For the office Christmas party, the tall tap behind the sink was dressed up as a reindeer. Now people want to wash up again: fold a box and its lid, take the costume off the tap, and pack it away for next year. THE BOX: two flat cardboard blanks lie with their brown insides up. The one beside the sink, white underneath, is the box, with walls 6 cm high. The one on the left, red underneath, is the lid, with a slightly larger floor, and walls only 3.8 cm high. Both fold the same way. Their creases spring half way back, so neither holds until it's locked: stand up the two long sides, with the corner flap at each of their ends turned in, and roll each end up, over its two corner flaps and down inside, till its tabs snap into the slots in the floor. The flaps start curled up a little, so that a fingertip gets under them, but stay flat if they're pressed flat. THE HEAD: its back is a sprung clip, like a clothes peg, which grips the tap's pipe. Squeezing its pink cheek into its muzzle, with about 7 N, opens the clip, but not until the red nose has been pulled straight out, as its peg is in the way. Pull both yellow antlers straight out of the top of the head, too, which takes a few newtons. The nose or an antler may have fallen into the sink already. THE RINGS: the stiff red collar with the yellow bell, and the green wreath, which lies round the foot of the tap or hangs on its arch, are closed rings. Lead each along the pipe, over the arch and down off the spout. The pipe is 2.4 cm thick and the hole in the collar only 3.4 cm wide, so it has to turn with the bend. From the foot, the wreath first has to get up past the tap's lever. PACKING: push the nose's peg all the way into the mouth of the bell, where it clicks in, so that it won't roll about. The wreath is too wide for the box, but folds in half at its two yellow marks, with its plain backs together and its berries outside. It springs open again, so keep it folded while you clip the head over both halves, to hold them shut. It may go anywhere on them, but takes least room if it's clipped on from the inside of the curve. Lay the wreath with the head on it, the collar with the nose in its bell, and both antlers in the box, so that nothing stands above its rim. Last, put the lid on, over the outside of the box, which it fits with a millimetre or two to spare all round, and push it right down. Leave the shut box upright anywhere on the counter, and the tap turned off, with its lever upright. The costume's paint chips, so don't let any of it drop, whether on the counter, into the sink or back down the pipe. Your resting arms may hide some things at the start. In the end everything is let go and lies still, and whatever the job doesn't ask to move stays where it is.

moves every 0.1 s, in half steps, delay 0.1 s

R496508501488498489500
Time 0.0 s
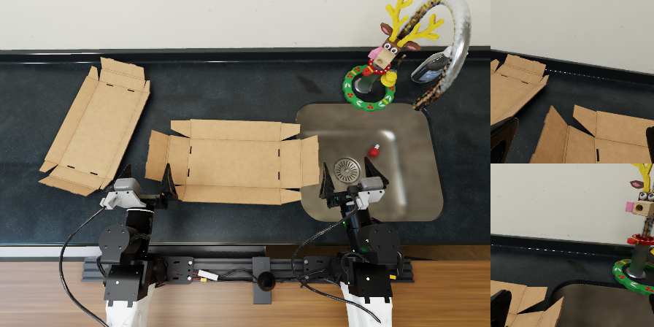C575 R552650295486503599599494514096 L436652294504509600600492496097

R491514502476496479500
R487506502471492472500
R485474501478488467500
R485468501481486465491
R485472501481484463491
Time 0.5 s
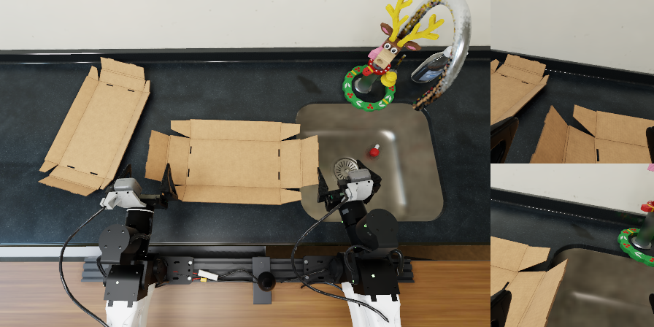C575 R550659294484530594597485521094 L436652294504509600600492496097

R487474502481482463486
R487474502481482463490
R487474502483480464485
R487474502483478466489
R489474502483476466485
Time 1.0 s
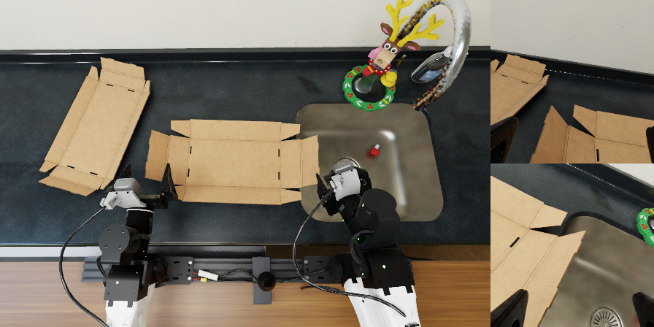C575 R547662292482556581588472539071 L436652294504509600600492496097

R489472502483474466490
R489472502484472468485
R489472504484472468489
R487474503484470470485
R487474503483468472490
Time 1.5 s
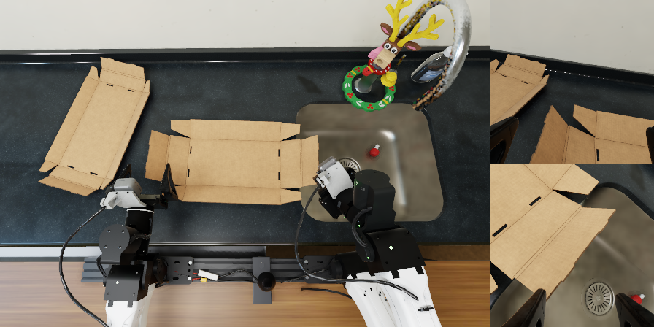C575 R546665288483576562573467560046 L436652294504509600600492496097

R489474502483468472485
R489472504485466474489
R489472504485464474485
R489472504484464476490
R487474503482462478486
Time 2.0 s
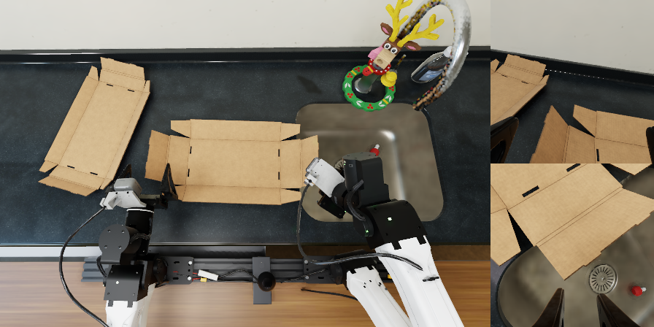C575 R545666284487592536550475583020 L436652294504509600600492496097

R489472504484462478490
R489474506484462480486
R489476504482462480490
R489480506481460482500
R489484506481460484500
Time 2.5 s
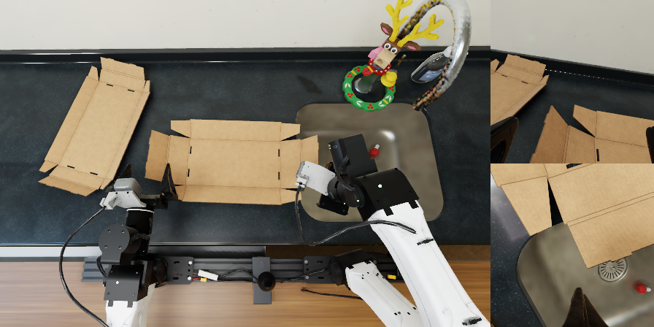C575 R544666280495599512527490596000 L436652294504509600600492496097

R490494510488468489500
R491500513493474493500
R492500511497482495500
R492500511499484496500
R492500511500486498500
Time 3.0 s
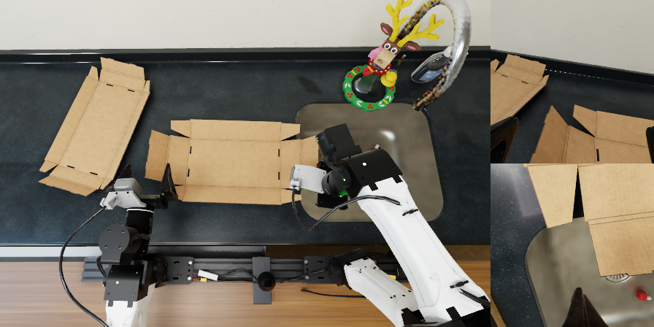C575 R543668280499600501512499599000 L436652294504509600600492496097

R494504511498488498500
R494506507496488497500
R494504507498490498500
R494498507502494498500
R494496509
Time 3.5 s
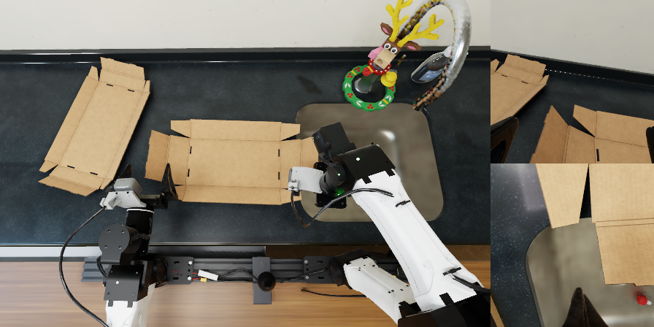C575 R543670279501600498507502600000 L436652294504509600600492496097

R494496509
R494496509
R494496509
R494496507
R496496507
R496494507
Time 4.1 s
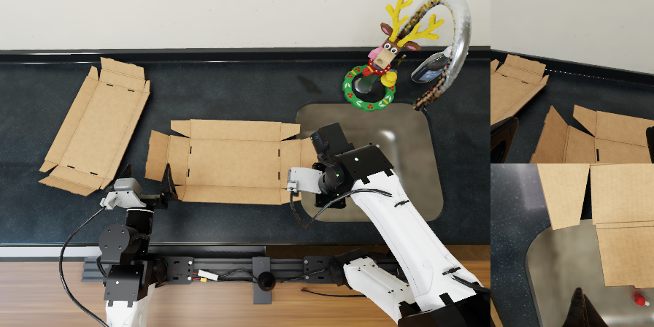C575 R543670279501600498506502600000 L436652294504509600600492496097

R496494507
R496494507
R496496507
R496496507
R496496507
R497524505
R497554505
R500582490
R504594478491500496500
R506594479491502496500
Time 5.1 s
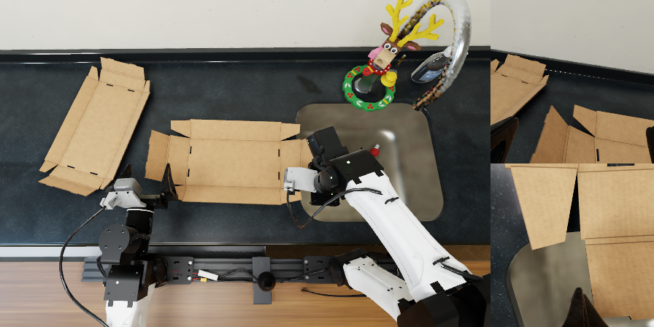C575 R541678282500600503505497600000 L436652294504509600600492496097

R506564481493502496500
R506534489492502498500
R505512503
R505508513
R504502519
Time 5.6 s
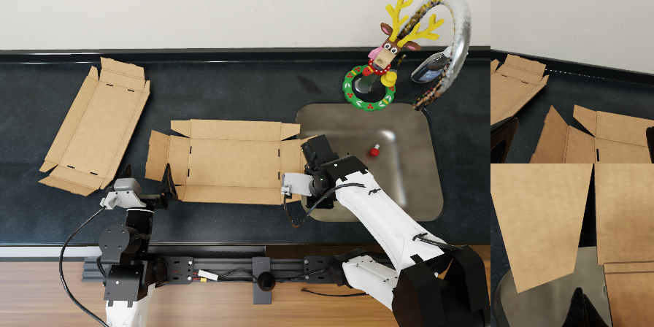C575 R542688281502600499504501600000 L436652294504509600600492496097

R510496551502492500500
R514492579504484501500
R513494566504484501500
R515494566504478501500
R515492575502474502500
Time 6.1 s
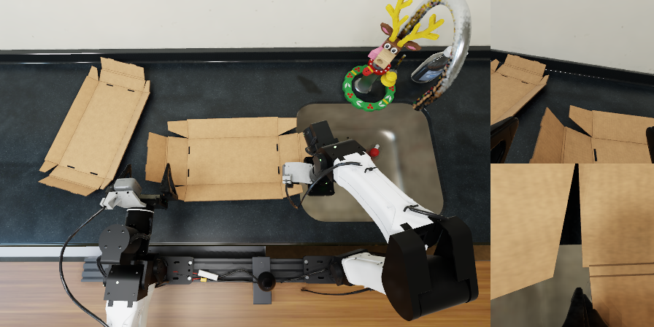C575 R543689290502600498498502600000 L436652294504509600600492496097

R513492564502478502500
R511494566502476500500
R509494573502472500500
R510494561502480500500
R510494561500478500500
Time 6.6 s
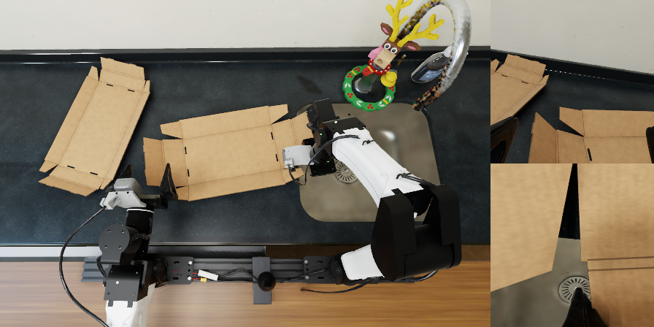C575 R544689306502600500482500598000 L436652294504509600600492496097

R508494569500474500500
R508496561502480502500
R506496560500478502500
R502494568498476500500
R502496560502480502500
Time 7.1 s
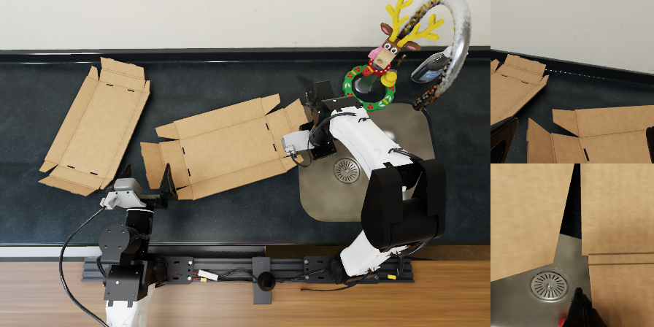C575 R543688318502600500467501594000 L436652294504509600600492496097

R500498561502478502500
R498496569500476500500
R498498559500482502500
R504500531500490502500
R507498507
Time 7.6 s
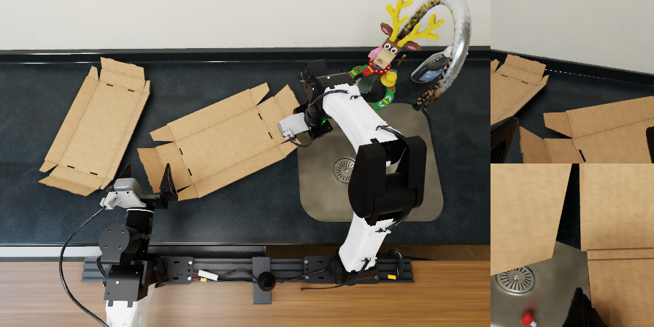C575 R541689329502600501456500590000 L436652294504509600600492496097

R513466495
R518438483
R518410490
R513384507510502502500
R509372518516502503500
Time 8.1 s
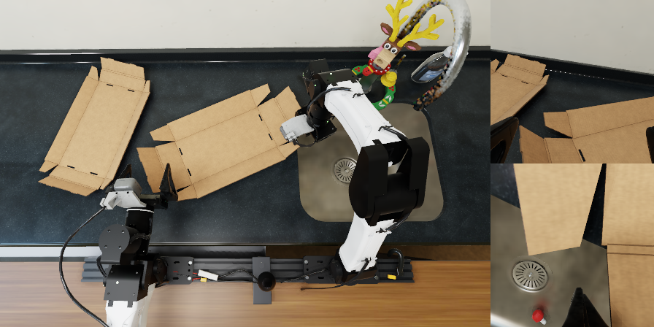C575 R543681325503600494454507589000 L436652294504509600600492496097

R509378516514502503500
R510414512512502502500
R510446510512502502500
R511468504507502504500
R512470502505502503500
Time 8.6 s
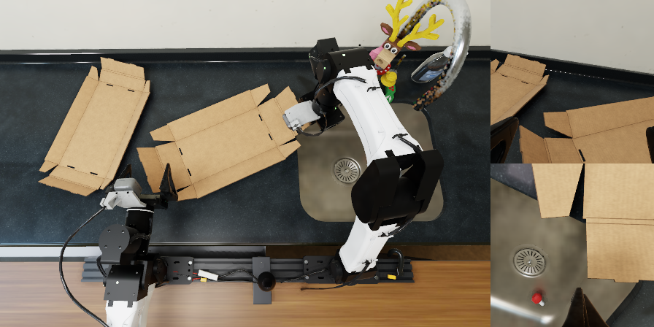C575 R542670327502600497454504589000 L436652294504509600600492496097

R510470502505502503500
R510472502507502504500
R510472502507504504500
R510474502505504503500
R510472500506504501500
R510472502507504504500
R510472502507502504500
R510474502505502503500
R510474502505504503500
R510472502507504504500
R510472502507504504500
R510474502505504503500
R498458498510518502500
R485444495514532501500
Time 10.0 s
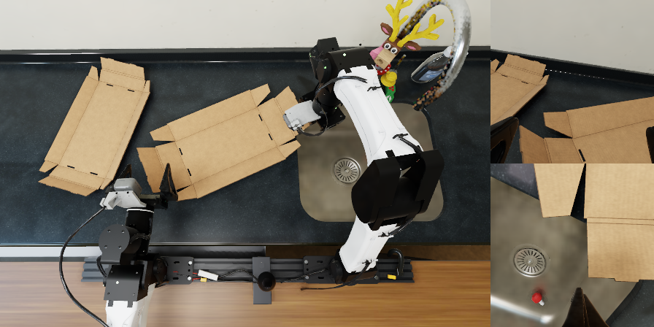C575 R543669327502600497454504588000 L436652294504509600600492496097

R475444491518546500500
R468448489522554501500
R464462485520560502500
R470478477516562501500
R472488476514564503514
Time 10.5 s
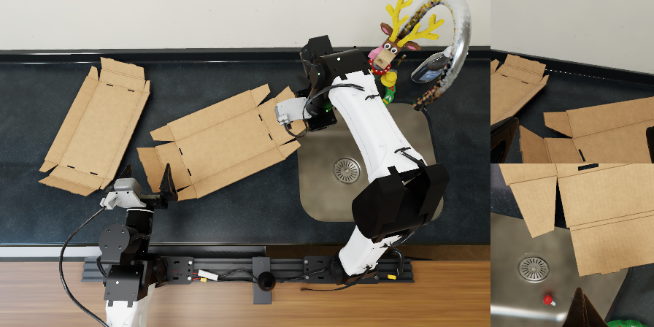C575 R536663326502600506476495597000 L436652294504509600600492496097

R473490474515564505505
R475488474517564508500
R475488474517564508500
R475488474516564510507
R477490473516564511507
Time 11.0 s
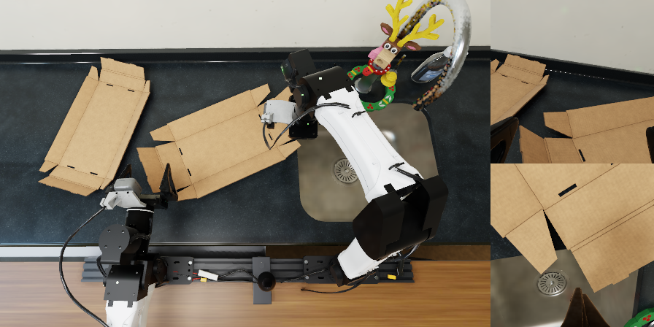C575 R528665322504599515512484598003 L436652294504509600600492496097

R479490473516564513506
R479490473517562516500
R479492471517562516500
R480492469515562517500
R481492472514562519505
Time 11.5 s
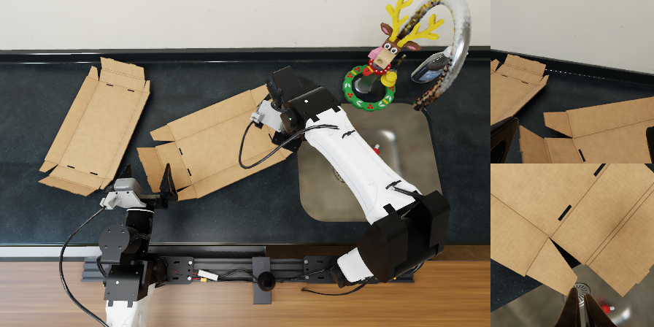C575 R522666318503597523541478588006 L436652294504509600600492496097

R483492474516562520505
R485494472516562522500
R486494471516560524500
R488494471514560523500
R488494471513560525500
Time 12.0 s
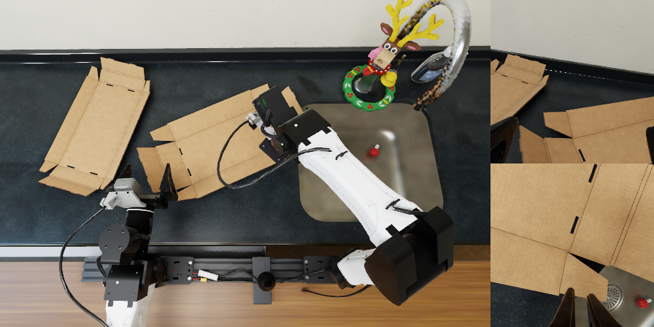C575 R516667313500595531569477568011 L436652294504509600600492496097

R487494473513560527507
R492494472513560527507
R492494472512558529505
R493496472512558531500
R493496472512556531500
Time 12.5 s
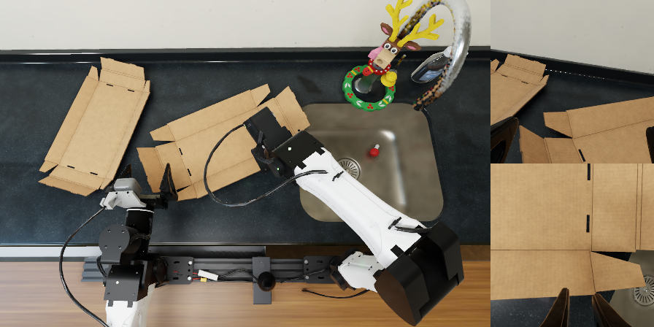C575 R511668308497592538590486542018 L436652294504509600600492496097

R496496471510556533500
R496498471510556533505
R497498473509556535505
R497498473509556535500
R501498474507554536500
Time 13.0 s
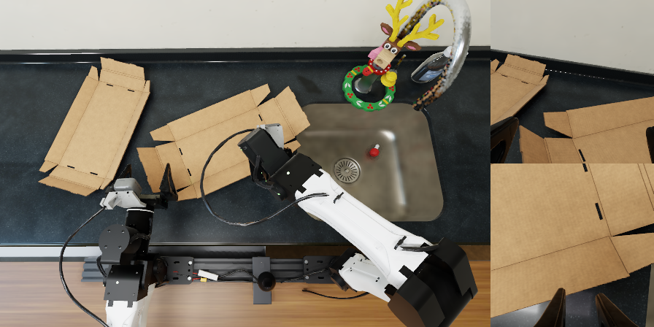C575 R507670302491588546599504511023 L436652294504509600600492496097

R501498474507554536505
R503500474506552538505
R502502472505552538500
R506502473504552540500
R505502475502552539500
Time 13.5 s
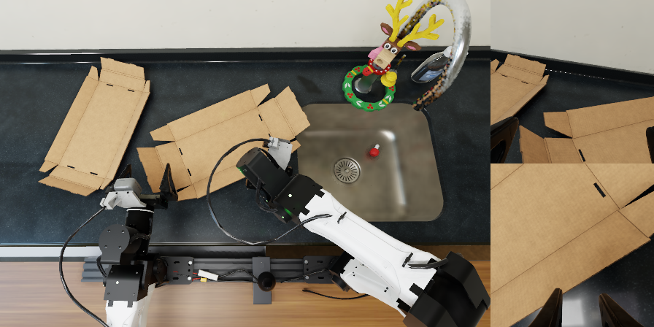C575 R504671296485584552595526485027 L436652294504509600600492496097

R507502475502550541500
R507502475502550541506
R509504475500548541506
R509506475499548543500
R509508477497548542500
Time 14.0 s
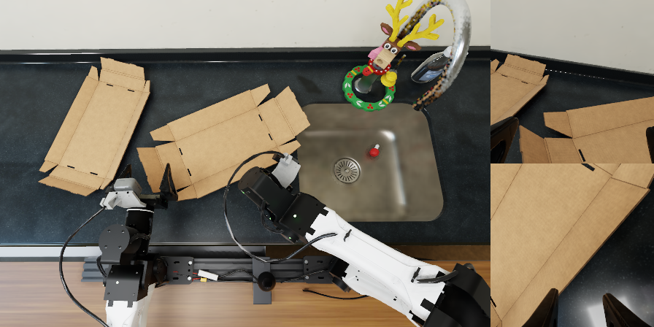C575 R503672291478579557579548463032 L436652294504509600600492496097

R511510478495546542500
R510510482495546542500
R510514484495546544500
R507518487493544544500
R512514492494534531500
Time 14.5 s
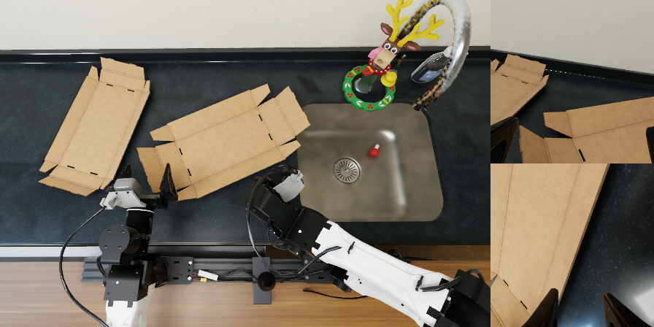C575 R502675287472575560556563447032 L436652294504509600600492496097

R513514498496528522500
R507512504498522518500
R507514504499518514500
R509522504498516512500
R511528504496516509500
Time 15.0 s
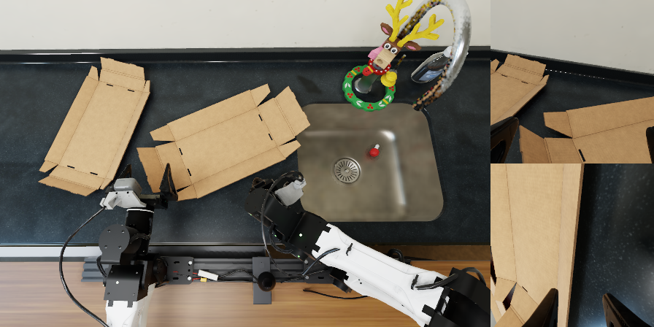C575 R500677287469571563538570440032 L436652294504509600600492496097

R511530504494514507500
R514524501495512503500
R514518501496510501500
R516512501498508502500
R516510501498508500500
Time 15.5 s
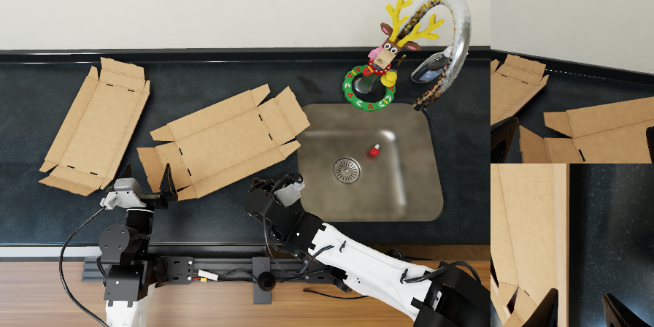C575 R500679288469571563533570437032 L436652294504509600600492496097

R514510501498506500500
R514510501498506500500
R514510501498506500500
R514510501498506500500
R514510501498506500500
R514510501
R514510501
R512508500
R508504502
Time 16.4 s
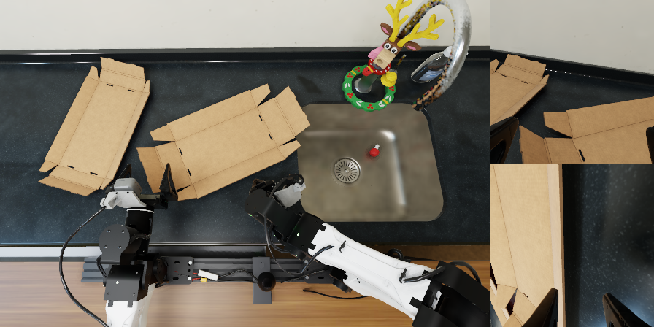C575 R501680287469572563532570436032 L436652294504509600600492496097

R505500503
R505500503
R505498503
R505498503
R505498503
R505498503
R505498503
R505498503
R504498503
R502498502
